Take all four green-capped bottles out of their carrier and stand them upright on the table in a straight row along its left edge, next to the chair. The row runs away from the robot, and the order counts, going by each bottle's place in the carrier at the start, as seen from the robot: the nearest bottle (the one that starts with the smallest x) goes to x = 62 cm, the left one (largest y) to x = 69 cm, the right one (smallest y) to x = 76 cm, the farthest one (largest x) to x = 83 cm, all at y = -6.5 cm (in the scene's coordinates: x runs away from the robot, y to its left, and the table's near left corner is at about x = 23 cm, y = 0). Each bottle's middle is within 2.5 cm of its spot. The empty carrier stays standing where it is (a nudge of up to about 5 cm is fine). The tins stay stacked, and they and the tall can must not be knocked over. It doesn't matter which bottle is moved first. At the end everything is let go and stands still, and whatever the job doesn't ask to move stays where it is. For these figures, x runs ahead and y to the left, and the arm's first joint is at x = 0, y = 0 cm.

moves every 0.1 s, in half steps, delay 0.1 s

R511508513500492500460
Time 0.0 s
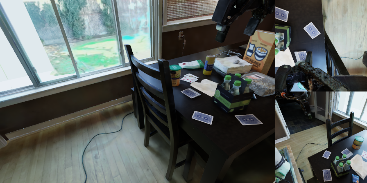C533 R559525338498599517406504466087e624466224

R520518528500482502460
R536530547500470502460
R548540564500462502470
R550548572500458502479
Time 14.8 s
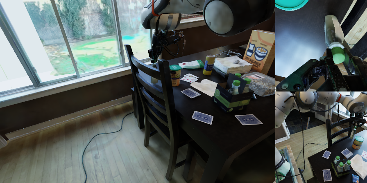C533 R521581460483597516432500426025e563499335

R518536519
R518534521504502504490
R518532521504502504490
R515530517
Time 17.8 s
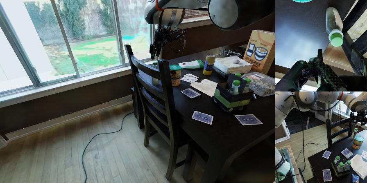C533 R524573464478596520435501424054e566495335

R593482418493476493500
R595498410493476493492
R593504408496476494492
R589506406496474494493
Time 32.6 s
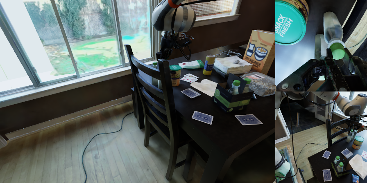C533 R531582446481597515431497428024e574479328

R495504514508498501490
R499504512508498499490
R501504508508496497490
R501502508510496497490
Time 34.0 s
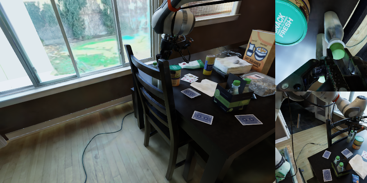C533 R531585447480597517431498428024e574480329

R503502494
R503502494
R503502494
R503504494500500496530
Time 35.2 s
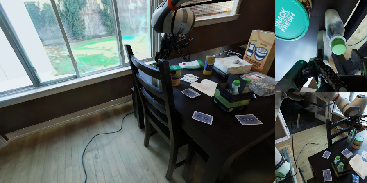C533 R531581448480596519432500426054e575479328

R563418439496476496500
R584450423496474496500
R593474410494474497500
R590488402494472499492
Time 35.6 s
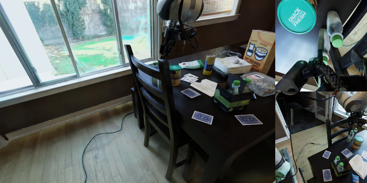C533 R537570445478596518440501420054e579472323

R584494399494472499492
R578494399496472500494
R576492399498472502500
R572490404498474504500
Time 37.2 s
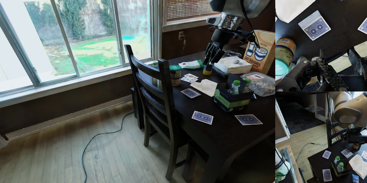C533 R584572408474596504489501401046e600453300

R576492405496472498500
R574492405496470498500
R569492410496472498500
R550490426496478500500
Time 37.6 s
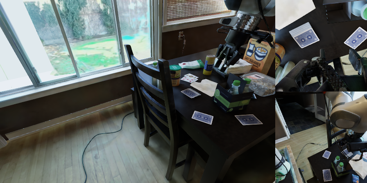C533 R595573399474597501502501400046e603451294

R543490432496482500500
R535490437496484500500
R533492441496486500500
R531492443496486500500
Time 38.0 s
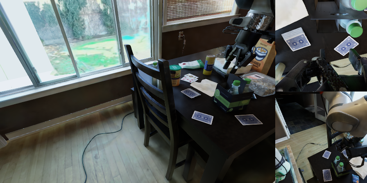C533 R602573393475597499511502401046e605450291

R526492450496488500500
R522494454496492502500
R519494458496496502500
R519496458
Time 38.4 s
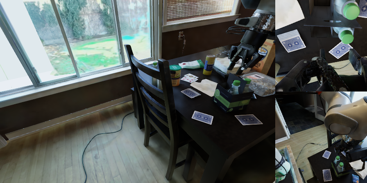C533 R605573390475597498515502401046e606450289

R519496460
R517496460
R513494465
R507494469
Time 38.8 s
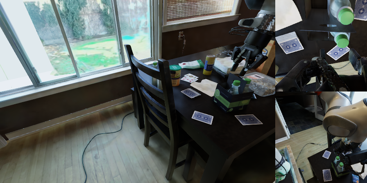C533 R608574388474597498515502401046e607450288

R504492472
R504492472
R504492472
R504492472
R504492472
R504492474
R502492476
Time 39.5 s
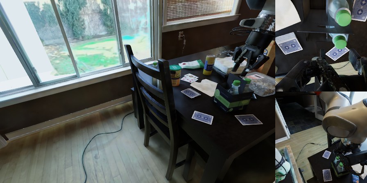C533 R608574387475597497516501401046e607450287

R500492482
R499496488
R499498490
R499498492
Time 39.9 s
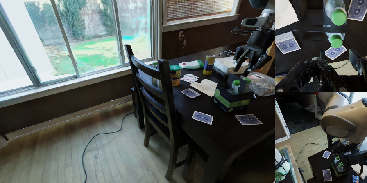C533 R609573385474597497516501401046e607449285

R499498492
R499498492
R499498492
R499498492
R500498494
R500498496
hold
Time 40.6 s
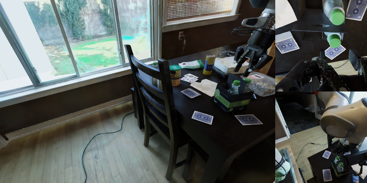C533 R609573385474597496516500401046e607449285

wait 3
R496524504
R493548509502502502500
R493566509
R493578513
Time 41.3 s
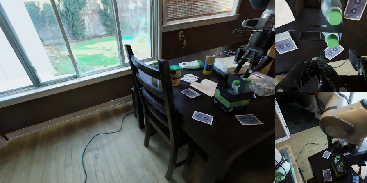C533 R608575383474596495516500401046e607449286

R495572516
R496562518
R498544520506502500460
R498528520506502500460
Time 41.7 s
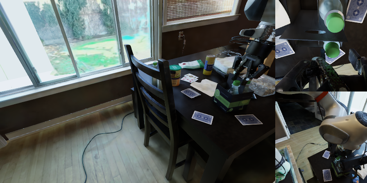C533 R608583382473596495516499401045e606450290

R499496512504502500460
R498470504502502500465
R500432502500502496474
R500398500498504494475
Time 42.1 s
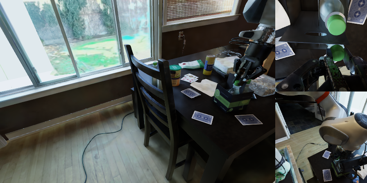C533 R608583382474596495517500401025e606450290

R501362508498504496475
R501342516
R501344516
R505352512500506498490
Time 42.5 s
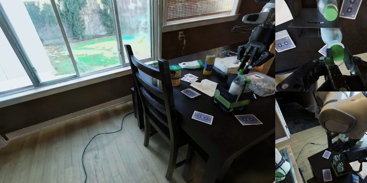C533 R608566382476597493517498402025e608449281

R503392512502506500490
R501428516504504504490
R499464516
R499484514
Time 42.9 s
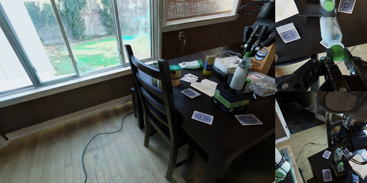C533 R608550383475597496517500401025e609448273

R499494514
R497494514
R497494514
R497494514
R497494514
R497494514
R497494514
R497494514
R497496512
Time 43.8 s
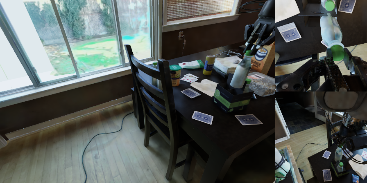C533 R609549383475597496516500401024e609448272

R499500508
R499502506
R498504504
R496502504
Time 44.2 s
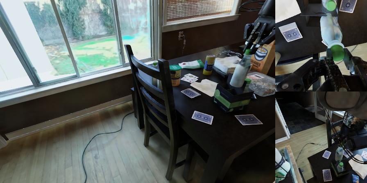C533 R609549384475597496516500401024e609448273

R496502504
R496502504
R496502504
R496502504
R498502502
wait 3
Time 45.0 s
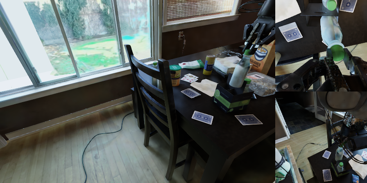C533 R608549384474597496515500401024e609448273

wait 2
R481498512
R462498523
R439500537500508500490
R426504548500516500490
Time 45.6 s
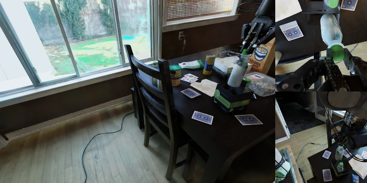C533 R606549385474596496515500401024e608448274

R416506557500524498490
R415506561502530498490
R415504563502534498490
R417504561504536498490
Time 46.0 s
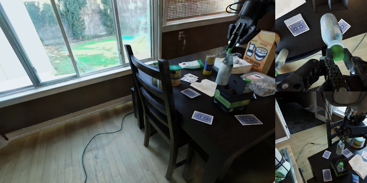C533 R593549392473596497503498400024e606448279

R421502561504538498490
R421502559504538498490
R421502559504538500490
R421504561506538500490
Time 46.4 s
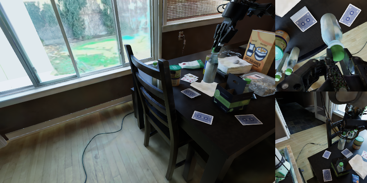C533 R581549399474596502485497401024e604449283

R421508563506538500490
R423512565506536498490
R423518565504536498490
R425522566504536498490
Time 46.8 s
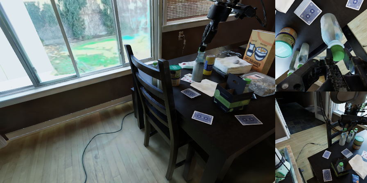C533 R569549406474596507467498406024e601450288

R430528570506536496490
R432532572506536496490
R438538571507536493490
R440540571507536491490
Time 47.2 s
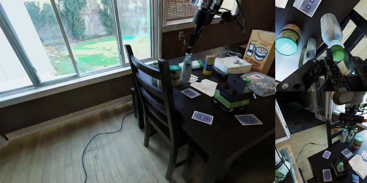C533 R558553413475596510450496414024e597452295

R442544571507536491490
R442546571507536493490
R444552571508526495490
R448556569508514495490
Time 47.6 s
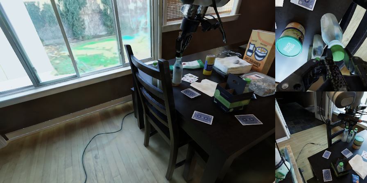C533 R548560421479597514434497425024e592456304

R453564564508506495490
R457568562508502495490
R470550549508500495490
R477548540510498495490
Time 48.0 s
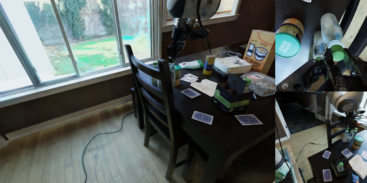C533 R542570427480597515431496428024e588461312

R483542534510498495490
R486540527510498497490
R488530521508498497490
R492526519508498497490
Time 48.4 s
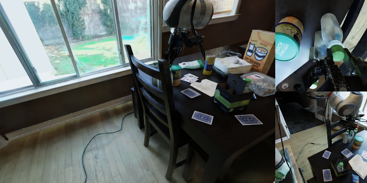C533 R540578430480597515431497428024e586465318

R493522517508498497490
R495518514510498497490
R495516512510498499490
R495514512510498499490
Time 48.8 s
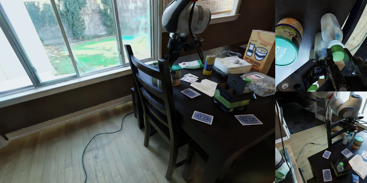C533 R539582431481597515431497428024e585467320

R499512508508498499490
R502512504508498499490
R502508502506496500490
R502504504508496499490
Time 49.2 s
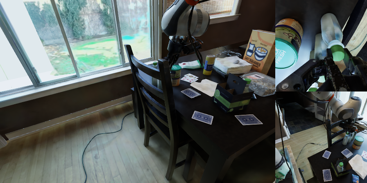C533 R539585431481597515430497428024e584468321

R502500504508496499490
R502500504508496499490
R502500504508496499490
R502502504508496497530
R502502504508496497530
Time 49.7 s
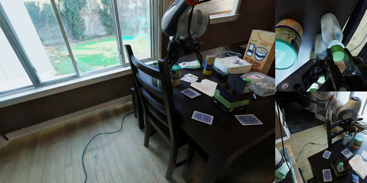C533 R539585431481597515430497429024e584468321

R502498500506496498530
R502496498506496498522
R502478498506496498513
R502460496504496498505
